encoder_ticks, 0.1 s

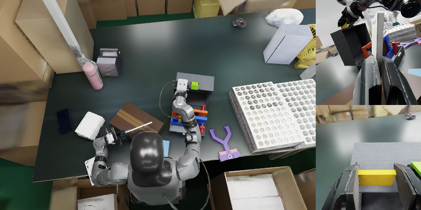R joints -60 -24 0 -2 53 57 -51, 458 -170 267, 94 -21 -25, -22 -98 0, 40. L joints -9 44 -9 18 -55 -44 -80, 231 130 166, 24 -94 25, -88 -32 -34, 6. Camera -131 -30 1120, 47 0 -88, -5 -100 -2
1366,1775,2049,2028,2646,2696,1469,40,1945,2554,1951,2249,1425,1547,1140,6

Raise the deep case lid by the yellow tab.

1337,1765,2069,2103,2614,2658,1520,29,1945,2554,1951,2249,1425,1547,1140,0
